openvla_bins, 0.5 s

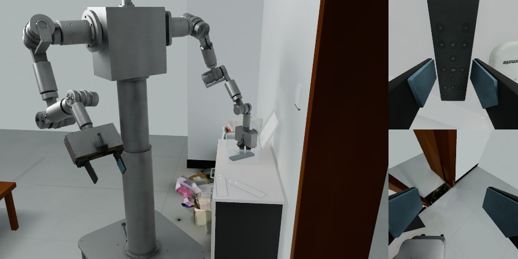R -252 128 1009, 49 81 -31, -76 23 -60, 82. L 298 141 2011, 0 94 35, -49 -30 82, 47. Base. Camera 845, 0 -94 -34

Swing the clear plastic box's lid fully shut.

128 128 128 128 128 128 255 128 126 124 126 129 128 171 128 128 128
